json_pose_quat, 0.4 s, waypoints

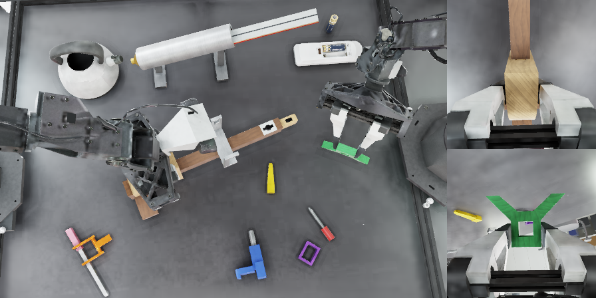R 12 -245 78, -62 22 -75, -50 -85 17, 34. L -7 93 89, 4 -11 -99, -94 -34 0, 30. Camera -164 -5 782, 26 -2 -97, -7 -100 0
{"right": {"position": [0.012, -0.245, 0.078], "rotation": [0.014, -0.895, 0.273, 0.353], "gripper": 0.034}, "left": {"position": [-0.007, 0.093, 0.089], "rotation": [0.033, 0.816, -0.576, 0.048], "gripper": 0.030}}

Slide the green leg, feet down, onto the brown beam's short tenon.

{"right": {"position": [0.073, -0.210, 0.057], "rotation": [0.215, -0.749, 0.471, 0.413], "gripper": 0.000}, "left": {"position": [-0.007, 0.094, 0.089], "rotation": [0.034, 0.815, -0.576, 0.049], "gripper": 0.020}}
